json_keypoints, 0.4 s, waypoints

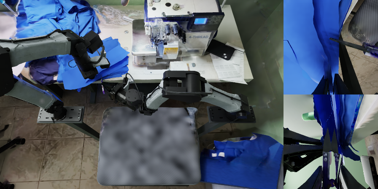R 136 197 35, 55 83 1, -12 9 -99, 21. L 176 260 54, -1 2 -100, -87 -50 0, 8. Camera -218 8 748, 39 1 -92, 0 -100 -1
{"right": {"points": [69.4, 96.4, 34.0, 138.0, 194.6, 56.0, 133.0, 198.5, 15.0]}, "left": {"points": [176.4, 257.4, 173.9, 163.2, 252.6, 53.9, 187.8, 266.8, 54.0]}}

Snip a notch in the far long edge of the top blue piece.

{"right": {"points": [68.4, 97.0, 40.1, 137.0, 194.9, 63.8, 132.0, 199.4, 22.4]}, "left": {"points": [176.5, 257.7, 174.0, 166.8, 254.8, 54.0, 184.1, 264.8, 54.0]}}
